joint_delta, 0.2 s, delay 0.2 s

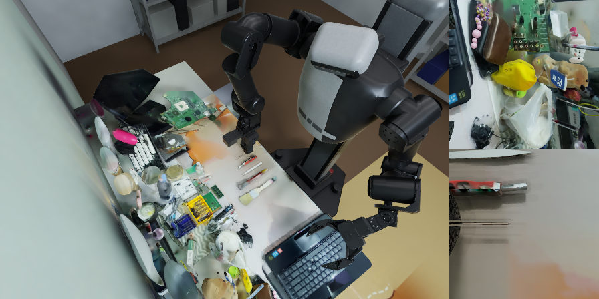R joints -123 -3 169 -135 179 -17 -10, 255 -170 28, 1 0 -100, 3 -100 0, 6. L joints 19 10 29 -153 -13 73 -55, 380 337 194, 78 -22 -58, -27 -96 0, 92. Camera 701 301 1085, -30 -43 -85, -82 57 0

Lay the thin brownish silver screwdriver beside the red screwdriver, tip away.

R520506503511502492502494 L500500500500500500500501
